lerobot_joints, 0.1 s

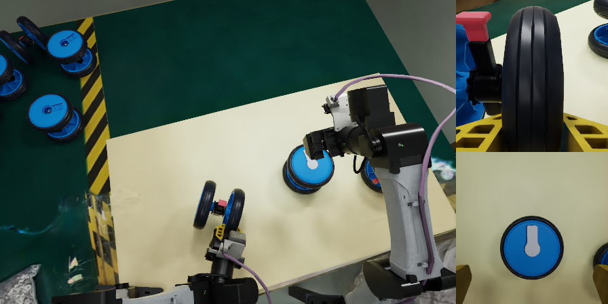R joints 13 110 132 -86 -1 -5, 406 -209 299, 42 12 -90, 31 -95 2, 93. L joints -81 90 39 0 -64 -38, 198 25 117, 93 -13 -33, -19 -97 -15, 33. Camera 109 26 956, 35 2 -93, 5 -100 0
{"right_j1.pos": 13.2, "right_j2.pos": 109.9, "right_j3.pos": 132.2, "right_j4.pos": -86.4, "right_j5.pos": -1.0, "right_j6.pos": -4.7, "right_grip.pos": 99, "left_j1.pos": -80.7, "left_j2.pos": 89.6, "left_j3.pos": 38.9, "left_j4.pos": 0.3, "left_j5.pos": -64.1, "left_j6.pos": -38.2, "left_grip.pos": 35}

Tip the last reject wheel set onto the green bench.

{"right_j1.pos": 13.2, "right_j2.pos": 109.9, "right_j3.pos": 132.2, "right_j4.pos": -86.4, "right_j5.pos": -1.0, "right_j6.pos": -4.7, "right_grip.pos": 100, "left_j1.pos": -81.7, "left_j2.pos": 94.5, "left_j3.pos": 44.4, "left_j4.pos": -11.6, "left_j5.pos": -74.1, "left_j6.pos": -31.4, "left_grip.pos": 0}
